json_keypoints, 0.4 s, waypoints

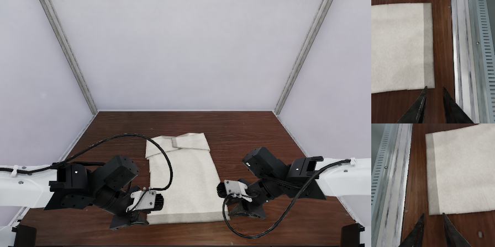R 132 -136 54, -6 60 -80, 100 0 -8, 32. L 105 125 60, -3 -54 -84, -100 1 4, 28. Camera -79 6 575, 77 0 -63, 0 -100 0
{"right": {"points": [139.1, -207.8, 149.7, 106.1, -136.1, 55.7, 157.5, -136.2, 51.7]}, "left": {"points": [108.8, 189.5, 160.7, 80.4, 125.0, 60.5, 128.8, 124.6, 58.8]}}

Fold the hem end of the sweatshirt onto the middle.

{"right": {"points": [137.8, -208.0, 146.6, 99.9, -133.5, 56.7, 151.6, -131.1, 52.0]}, "left": {"points": [109.5, 190.8, 159.3, 86.5, 124.3, 59.0, 136.1, 126.5, 58.4]}}
